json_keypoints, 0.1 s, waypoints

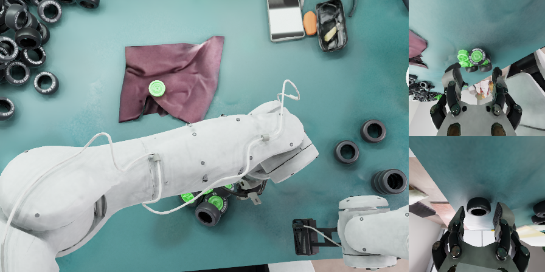R 167 -288 18, 0 -24 -97, 100 0 0, 65. L 275 -37 86, -13 23 -96, -87 -50 1, 67. Camera 225 17 960, 16 -1 -99, -9 -100 0
{"right": {"points": [166.9, -259.3, 134.6, 123.9, -288.2, 18.2, 209.3, -288.4, 18.0]}, "left": {"points": [291.1, -64.5, 201.7, 237.1, -59.0, 86.2, 312.8, -15.8, 85.7]}}

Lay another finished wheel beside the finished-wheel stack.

{"right": {"points": [167.0, -260.0, 164.8, 123.9, -287.9, 48.3, 209.4, -288.0, 48.0]}, "left": {"points": [290.7, -65.4, 171.9, 236.9, -59.5, 56.3, 312.6, -16.3, 56.1]}}
